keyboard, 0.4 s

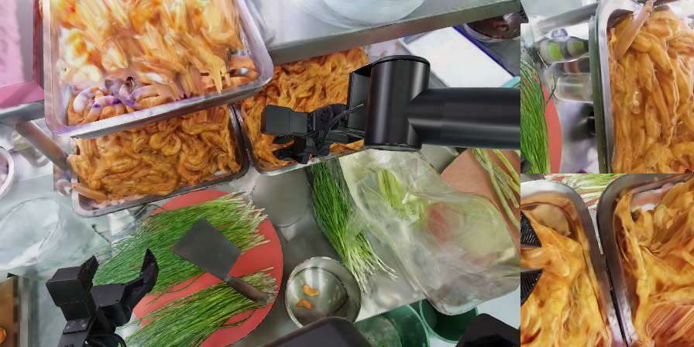R 47 663 394, -40 86 32, 5 -32 94, 18. L -279 692 160, -9 57 82, 99 -2 13, 103. Camera 1029, 0 90 44, 100 0 0

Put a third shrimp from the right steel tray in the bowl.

R> d16 r43 s18 x4
